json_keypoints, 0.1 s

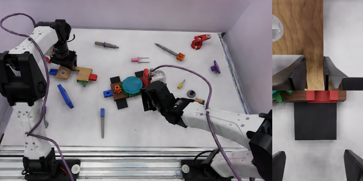R 287 -91 48, 68 20 -71, 28 -96 0, 62. L 466 305 42, 6 22 -97, 99 -15 2, 18. Camera -2 3 704, 46 -3 -89, 0 -100 3
{"right": {"points": [206.0, -114.9, 133.4, 275.4, -51.9, 47.9, 298.7, -130.5, 48.3]}, "left": {"points": [459.4, 278.3, 159.1, 484.9, 302.1, 42.8, 447.5, 307.9, 41.9]}}

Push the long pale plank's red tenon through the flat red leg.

{"right": {"points": [206.0, -114.9, 133.3, 275.2, -51.9, 47.6, 298.6, -130.9, 48.1]}, "left": {"points": [461.2, 293.6, 150.3, 469.0, 323.2, 33.8, 449.0, 321.9, 33.9]}}
